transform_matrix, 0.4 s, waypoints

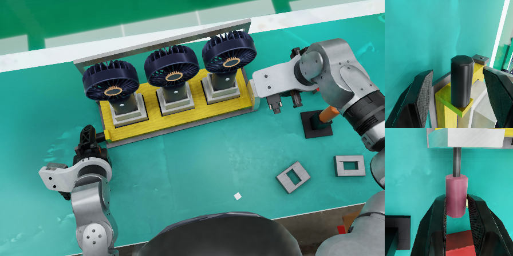R 322 -201 46, 15 18 -97, 98 9 16, 18. L 287 185 32, 77 7 -64, 64 5 77, 48. Camera 98 16 731, 24 -4 -97, -17 -99 0
right matrix: -0.117 0.982 0.145 0.322 0.979 0.089 0.183 -0.201 0.167 0.164 -0.972 0.046; gripper: 0.018
left matrix: -0.089 0.636 0.766 0.287 0.996 0.055 0.070 0.185 0.003 0.769 -0.639 0.032; gripper: 0.048

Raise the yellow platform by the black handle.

right gripper: 0.000
left matrix: -0.088 0.638 0.765 0.287 0.996 0.055 0.069 0.184 0.002 0.768 -0.640 0.032; gripper: 0.000
